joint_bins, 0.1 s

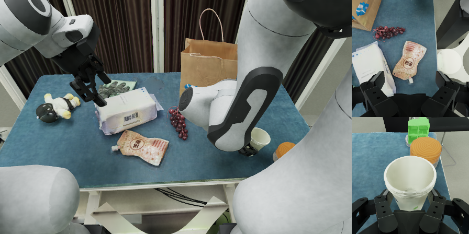R joints 7 6 8 -160 -67 128 118, 310 -303 63, 4 -73 -68, -100 -6 0, 59. L joints 5 -40 -6 -159 -33 117 58, 327 153 279, 2 -42 -91, -100 -5 0, 85. Camera -132 -22 692, 67 -3 -75, -2 -100 2

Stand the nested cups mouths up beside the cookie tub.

132 137 130 131 126 117 137 175 128 128 128 128 128 128 128 255
